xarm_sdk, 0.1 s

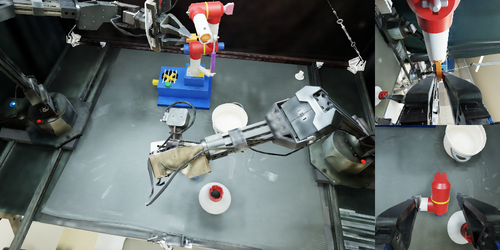R -86 -6 112, 62 -21 -76, -9 -98 20, 60. L 116 32 333, -26 -96 -3, -4 -2 100, 7. Camera -426 -59 777, 53 9 -84, 15 -99 -2
right.set_servo_cartesian([-85.6, -5.5, 111.5, 165.3, -38.4, 4.2])
right.set_gripper_position(812)
left.set_servo_cartesian([115.6, 31.9, 333.5, 91.7, -1.6, -15.4])
left.set_gripper_position(93)

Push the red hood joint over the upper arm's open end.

right.set_servo_cartesian([-97.8, -8.6, 98.8, 166.1, -36.4, -0.1])
right.set_gripper_position(833)
left.set_servo_cartesian([115.5, 31.9, 333.3, 91.8, -1.6, -15.4])
left.set_gripper_position(0)
